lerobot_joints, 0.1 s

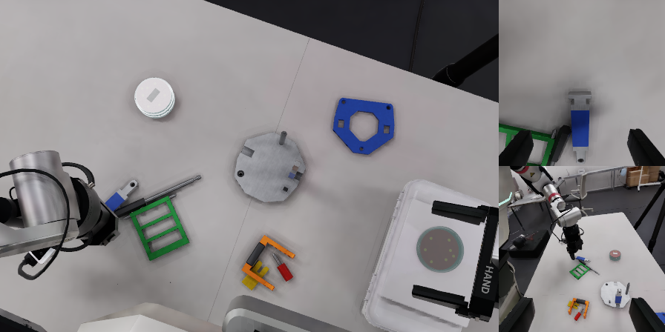R joints -11 -50 -16 -116 58 -88 29, 242 -175 396, -7 94 -33, 99 2 -14, 88. L joints -11 65 -47 -113 -144 -58 62, 149 298 51, 0 -1 -100, 43 90 0, 88. Camera 165 19 1067, 15 5 -99, 33 -94 0
{"right_j1.pos": -10.8, "right_j2.pos": -50.0, "right_j3.pos": -16.3, "right_j4.pos": -115.6, "right_j5.pos": 57.8, "right_j6.pos": -87.8, "right_j7.pos": 28.8, "right_grip.pos": 100, "left_j1.pos": -10.6, "left_j2.pos": 64.7, "left_j3.pos": -47.0, "left_j4.pos": -113.4, "left_j5.pos": -144.2, "left_j6.pos": -57.8, "left_j7.pos": 62.0, "left_grip.pos": 100}

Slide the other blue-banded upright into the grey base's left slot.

{"right_j1.pos": -10.8, "right_j2.pos": -50.0, "right_j3.pos": -16.3, "right_j4.pos": -115.6, "right_j5.pos": 57.8, "right_j6.pos": -87.8, "right_j7.pos": 28.8, "right_grip.pos": 100, "left_j1.pos": -10.6, "left_j2.pos": 64.5, "left_j3.pos": -47.1, "left_j4.pos": -113.0, "left_j5.pos": -144.3, "left_j6.pos": -57.6, "left_j7.pos": 62.2, "left_grip.pos": 54}
